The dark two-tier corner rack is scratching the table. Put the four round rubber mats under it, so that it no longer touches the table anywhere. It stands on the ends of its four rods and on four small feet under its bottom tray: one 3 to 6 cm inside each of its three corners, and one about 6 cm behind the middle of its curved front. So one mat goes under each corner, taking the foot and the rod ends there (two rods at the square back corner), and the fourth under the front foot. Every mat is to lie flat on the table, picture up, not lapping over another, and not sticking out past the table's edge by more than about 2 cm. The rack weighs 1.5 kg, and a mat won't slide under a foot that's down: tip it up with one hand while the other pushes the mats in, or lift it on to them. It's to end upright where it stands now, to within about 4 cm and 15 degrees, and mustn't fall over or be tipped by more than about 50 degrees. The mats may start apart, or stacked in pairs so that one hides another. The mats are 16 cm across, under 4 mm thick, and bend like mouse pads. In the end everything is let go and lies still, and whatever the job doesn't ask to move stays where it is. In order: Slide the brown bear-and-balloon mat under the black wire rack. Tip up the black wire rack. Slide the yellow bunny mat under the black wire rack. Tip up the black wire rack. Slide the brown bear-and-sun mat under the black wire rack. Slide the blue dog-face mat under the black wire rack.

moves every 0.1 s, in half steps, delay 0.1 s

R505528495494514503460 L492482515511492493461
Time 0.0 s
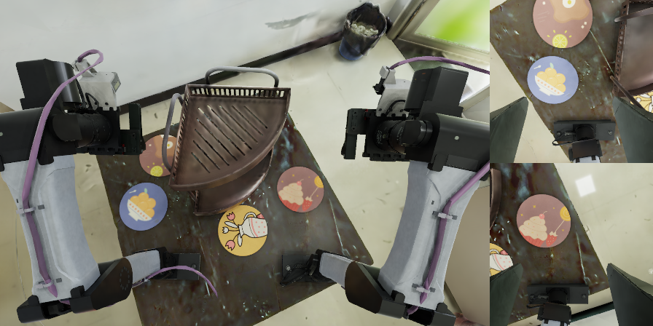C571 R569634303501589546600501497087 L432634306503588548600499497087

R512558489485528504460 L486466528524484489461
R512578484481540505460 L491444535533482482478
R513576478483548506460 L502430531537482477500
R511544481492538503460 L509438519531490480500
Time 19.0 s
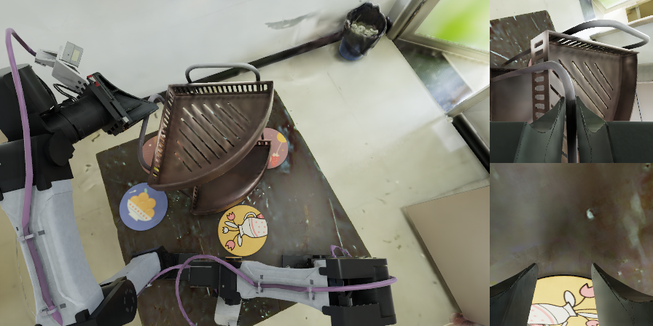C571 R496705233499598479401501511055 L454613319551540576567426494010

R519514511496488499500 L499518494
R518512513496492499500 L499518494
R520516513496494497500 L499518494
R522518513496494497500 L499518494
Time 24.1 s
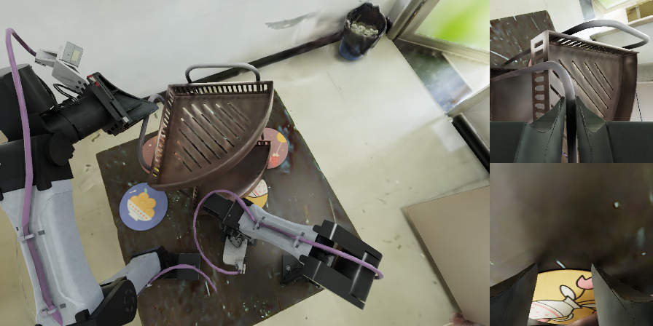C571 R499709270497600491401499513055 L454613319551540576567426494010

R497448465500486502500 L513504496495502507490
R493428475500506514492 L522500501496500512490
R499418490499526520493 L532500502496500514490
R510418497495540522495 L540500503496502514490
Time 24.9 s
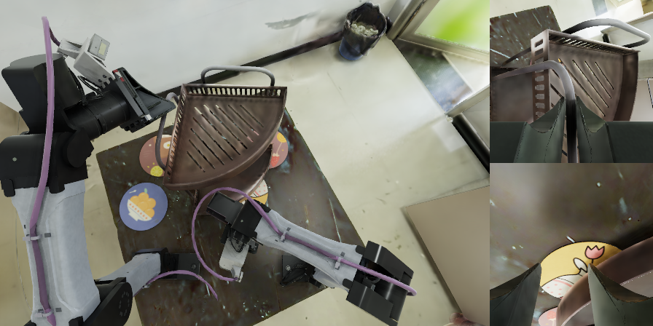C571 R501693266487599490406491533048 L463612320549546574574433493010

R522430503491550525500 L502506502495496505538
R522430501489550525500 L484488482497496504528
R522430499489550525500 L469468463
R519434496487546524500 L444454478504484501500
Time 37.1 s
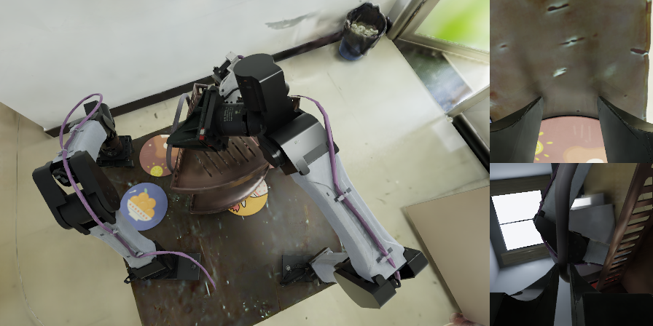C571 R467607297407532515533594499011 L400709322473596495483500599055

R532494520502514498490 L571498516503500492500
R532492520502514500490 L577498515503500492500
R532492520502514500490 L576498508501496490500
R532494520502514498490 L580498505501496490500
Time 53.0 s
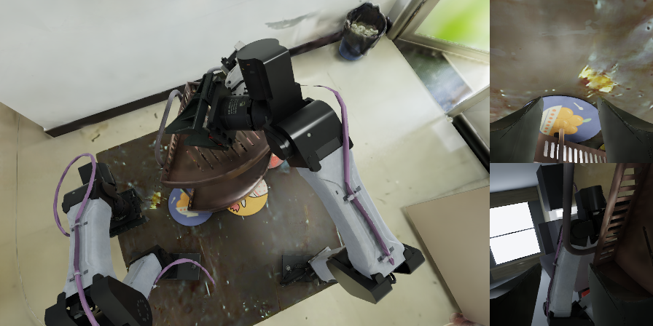C571 R470603299411542521542591497048 L423695274487599492455501589055

R497510504
R497510504
R497510504
R497510504
R497508504
R497506504
R497506504
R497506504
R497506504
R497506504
R498504502
R500504502
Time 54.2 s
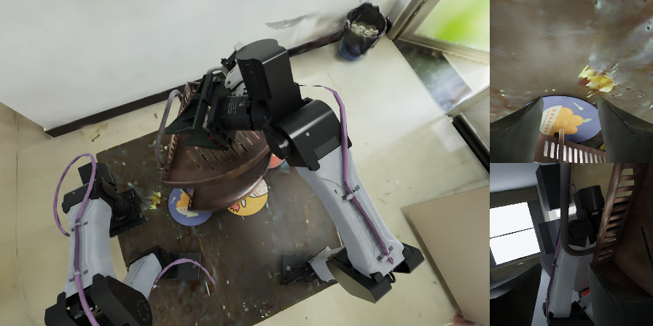C571 R470604299412542520542590497048 L423695274487599492455501589055

hold
hold
hold
hold
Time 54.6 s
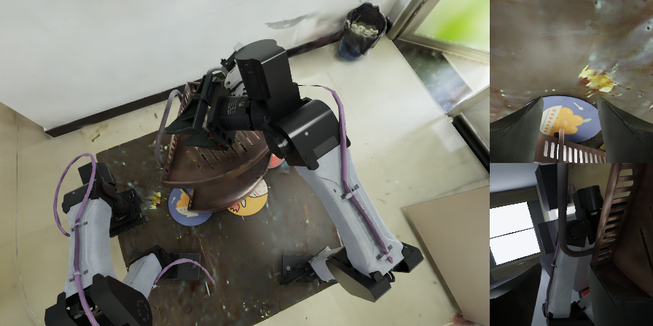C571 R470605299412543520543590496048 L423695274487599492455501589055

hold
hold
hold
hold
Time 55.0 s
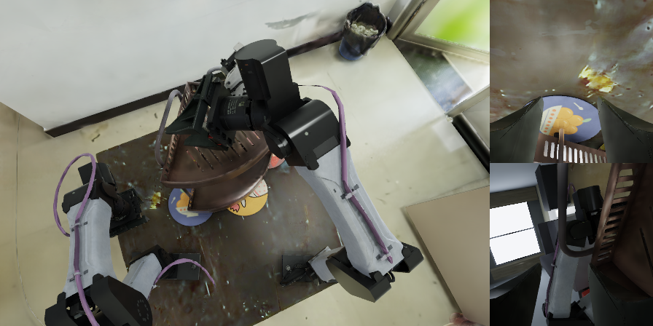C571 R470605299412543520543590496048 L423695274487599492455501589055

hold
hold
hold
hold
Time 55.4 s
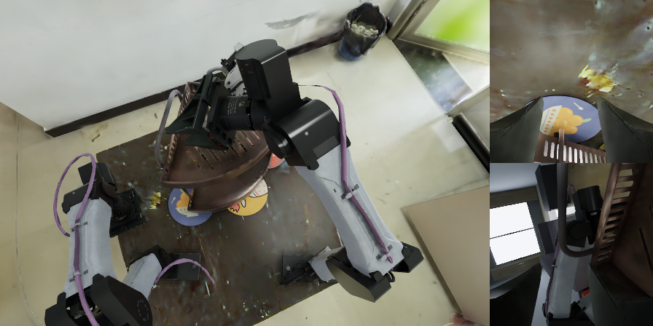C571 R470605299412543520543590496048 L423695274487599492455501589055

hold
hold
hold
hold
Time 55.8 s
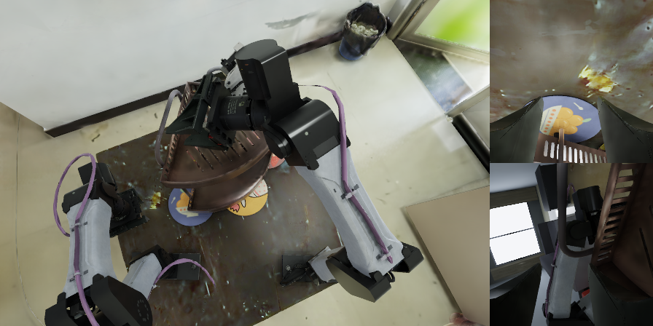C571 R470605299412543520543590496048 L423695274487599492455501589055

done
